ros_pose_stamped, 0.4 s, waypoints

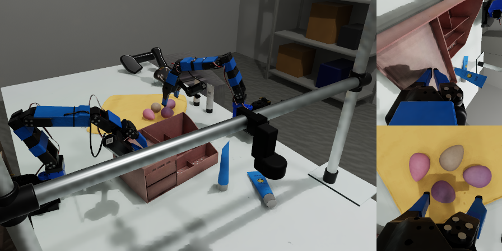R 222 -126 85, 26 24 -94, 51 -86 -8, 62. L -54 63 115, -14 -67 -73, -16 -71 69, 6. Camera -674 271 554, 76 -41 -51, -47 -88 0
right_pose: {position: {x: 0.2219, y: -0.1262, z: 0.0845}, orientation: {x: -0.951, y: -0.254, z: -0.156, w: 0.083}}
right_gripper: {position: 0.0622}
left_pose: {position: {x: -0.0540, y: 0.0625, z: 0.1153}, orientation: {x: 0.924, y: -0.101, z: -0.038, w: 0.367}}
left_gripper: {position: 0.0065}

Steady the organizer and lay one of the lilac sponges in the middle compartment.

right_pose: {position: {x: 0.2281, y: -0.1200, z: 0.0433}, orientation: {x: -0.953, y: -0.254, z: -0.147, w: 0.078}}
right_gripper: {position: 0.0614}
left_pose: {position: {x: -0.0523, y: 0.0643, z: 0.1075}, orientation: {x: 0.922, y: -0.101, z: -0.038, w: 0.372}}
left_gripper: {position: 0.0054}
